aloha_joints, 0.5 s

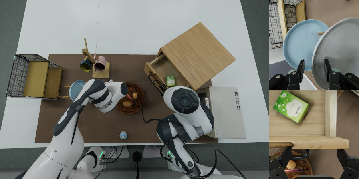R joints 14 -2 11 -106 -14 105 84, 527 -199 284, 15 -21 -97, -82 -57 0, 87. L joints -15 16 -15 -103 53 87 -37, 566 343 193, 6 82 -57, -5 -57 -82, 42. Camera 465 13 868, 16 -1 -99, -1 -100 1
[-0.266, 0.279, -0.270, -1.806, 0.923, 1.520, -0.639, 0.48, 0.239, -0.034, 0.185, -1.842, -0.250, 1.825, 1.474, 1.00]

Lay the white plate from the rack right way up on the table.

[-0.264, 0.262, -0.271, -1.825, 0.925, 1.531, -0.636, 0.01, 0.239, -0.034, 0.185, -1.842, -0.250, 1.825, 1.474, 1.00]
